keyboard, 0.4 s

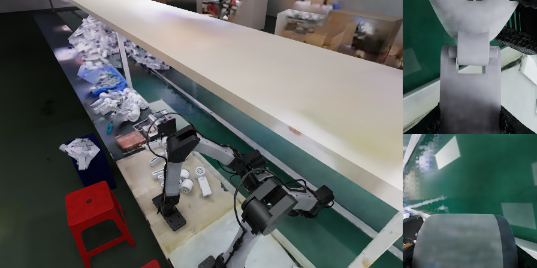R 350 820 610, -21 60 77, 10 80 -60, 55. L 267 827 591, 55 72 -42, 17 -59 -79, 40. Camera 931, 0 61 79, 100 0 0

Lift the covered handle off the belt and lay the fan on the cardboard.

R> f8 s5 i1 x41 L> x40
